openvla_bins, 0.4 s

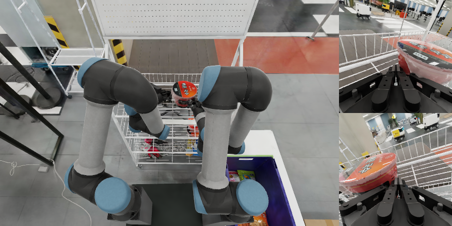R 145 -70 1035, -12 -61 79, 95 17 27, 1. L 11 -120 1067, 69 -33 64, 72 42 -55, 1. Camera 1817, -1 -54 -84

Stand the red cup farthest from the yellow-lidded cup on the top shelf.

130 128 131 128 127 129 0 130 128 131 128 128 128 2
